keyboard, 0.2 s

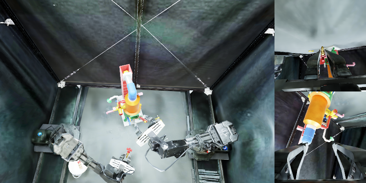R 51 829 246, -38 58 72, -75 26 -60, 52. L -17 1154 117, 23 73 64, -93 -4 37, 12. Camera 1226, 4 90 44, 100 -4 0

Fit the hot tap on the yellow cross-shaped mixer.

R> d5 f3 s21 q3 l3 x1 L> d5 r8 w7 i4 e3 x12
